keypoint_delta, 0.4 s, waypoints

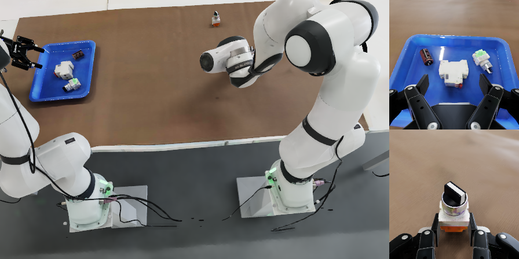R 227 936 820, 58 58 57, 70 -1 -71, 37. L -668 853 754, 74 66 11, 14 0 -99, 85. Camera 967, -2 90 43, 100 2 0

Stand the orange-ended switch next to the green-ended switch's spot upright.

R494506508526492483474493537 L500500500500500495499500504
